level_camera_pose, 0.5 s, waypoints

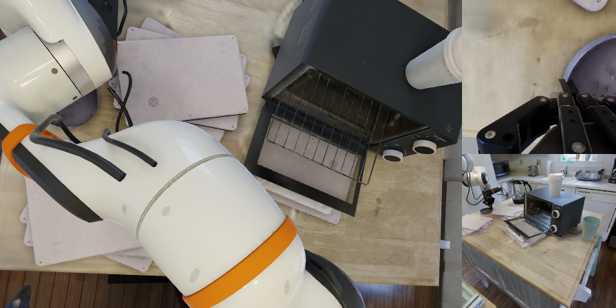R -139 717 220, 1 100 -1, 2 -1 -100, 3. Camera 735, 26 96 8, 97 -26 0
R465679305501600499502499400003

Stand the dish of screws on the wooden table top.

R465678305501600499502499400023
